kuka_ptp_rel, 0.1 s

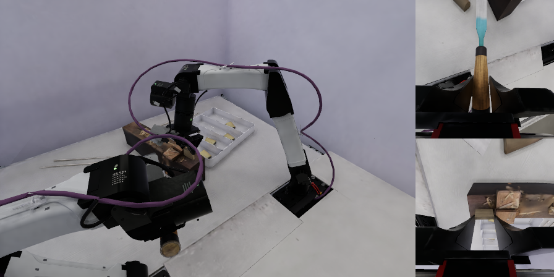R joints 45 116 111 -79 -14 -58, 269 -18 146, -8 25 -97, 97 24 -2, 43. L joints -110 45 56 -90 -41 -91, 44 173 183, 58 -35 -73, -32 -93 19, 33. Camera -251 274 633, 65 -47 -60, -59 -81 0

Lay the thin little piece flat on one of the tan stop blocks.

R: PTP_REL {A1 -0.58, A2 -0.75, A3 0.71, A4 0.66, A5 -1.69, A6 1.73}
R: GRIP(32.1)
L: GRIP(0.0)
